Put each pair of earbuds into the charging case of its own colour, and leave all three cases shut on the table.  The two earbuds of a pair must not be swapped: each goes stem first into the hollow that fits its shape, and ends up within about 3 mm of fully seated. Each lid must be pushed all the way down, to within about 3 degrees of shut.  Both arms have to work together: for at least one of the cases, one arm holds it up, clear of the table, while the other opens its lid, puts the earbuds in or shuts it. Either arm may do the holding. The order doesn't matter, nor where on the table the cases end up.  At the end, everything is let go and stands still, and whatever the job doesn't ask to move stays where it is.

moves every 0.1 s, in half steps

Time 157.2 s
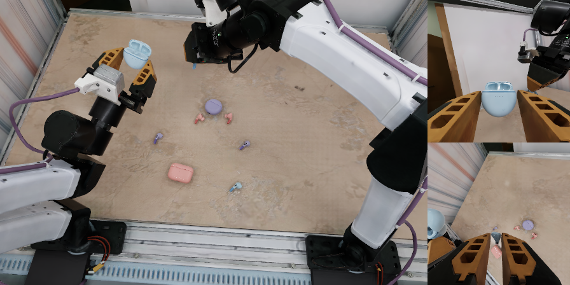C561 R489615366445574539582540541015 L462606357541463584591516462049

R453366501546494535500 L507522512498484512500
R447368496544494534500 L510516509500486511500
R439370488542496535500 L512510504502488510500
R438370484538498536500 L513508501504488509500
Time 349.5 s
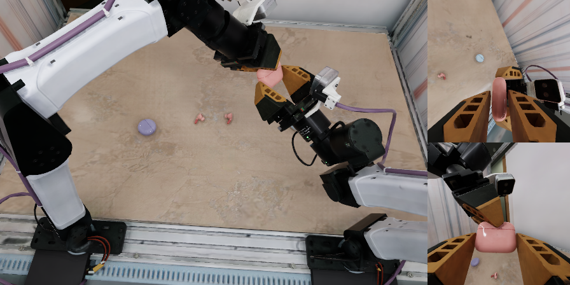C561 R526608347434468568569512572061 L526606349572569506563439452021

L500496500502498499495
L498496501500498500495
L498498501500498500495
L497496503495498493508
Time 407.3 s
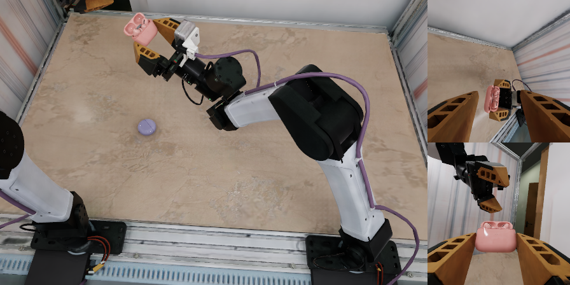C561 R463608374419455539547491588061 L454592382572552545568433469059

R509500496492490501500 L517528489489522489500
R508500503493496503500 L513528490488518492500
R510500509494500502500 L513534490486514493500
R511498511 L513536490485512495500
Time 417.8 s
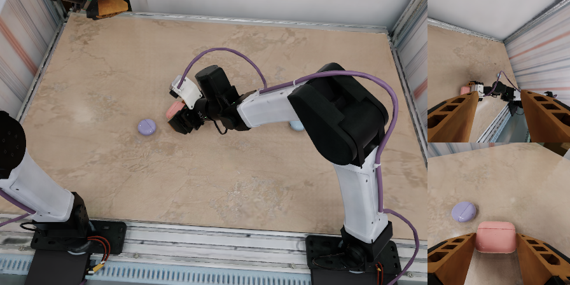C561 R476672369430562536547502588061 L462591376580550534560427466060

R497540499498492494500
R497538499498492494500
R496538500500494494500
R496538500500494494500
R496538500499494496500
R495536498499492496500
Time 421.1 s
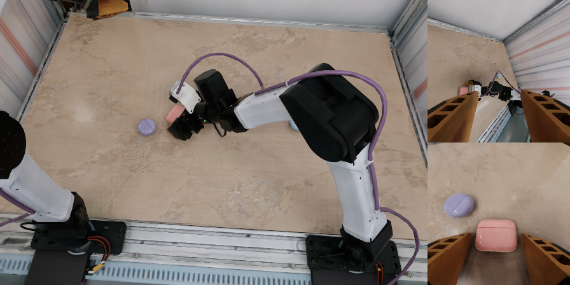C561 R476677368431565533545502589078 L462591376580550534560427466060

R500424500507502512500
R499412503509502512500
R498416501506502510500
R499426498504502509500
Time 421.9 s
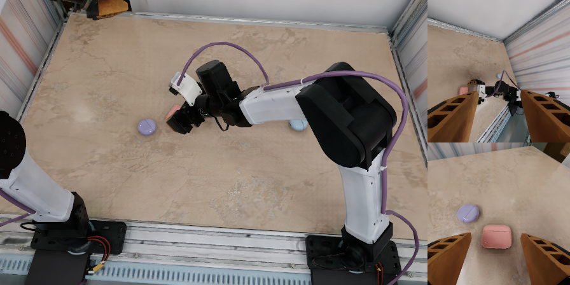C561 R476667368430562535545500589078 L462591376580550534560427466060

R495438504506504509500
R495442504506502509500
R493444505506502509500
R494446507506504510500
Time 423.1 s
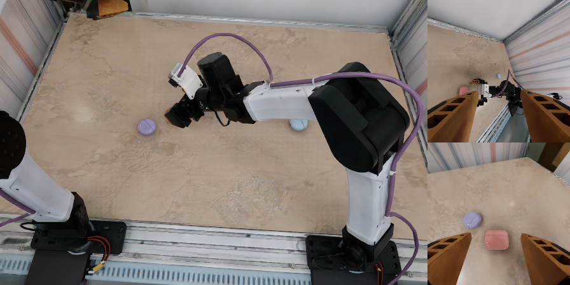C561 R475660369428558537546501589078 L462591376580550534560427466060

hold
hold
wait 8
R500504500
R500504500
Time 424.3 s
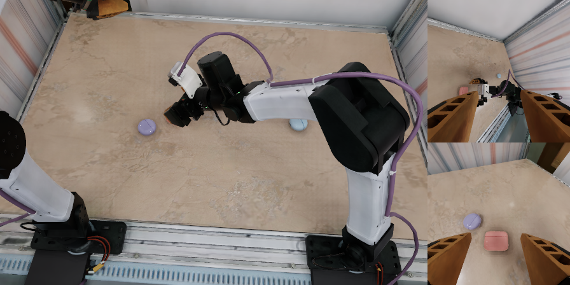C561 R475659369427558537546500589078 L462591376580550534560427466060

R500504500
R499506498
R499506498
R500506500
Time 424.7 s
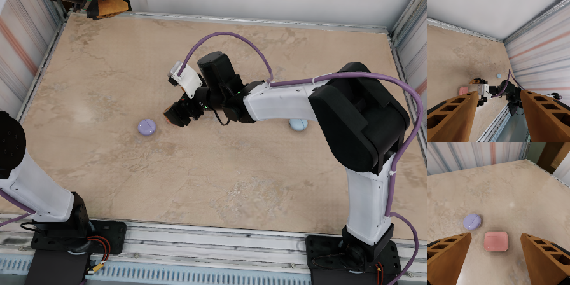C561 R475659369427557537546500589078 L462591376580550534560427466060

R499506498
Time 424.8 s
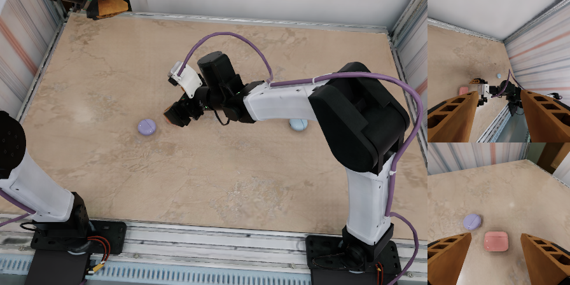C561 R475659369427557537546500589078 L462591376580550534560427466060

done
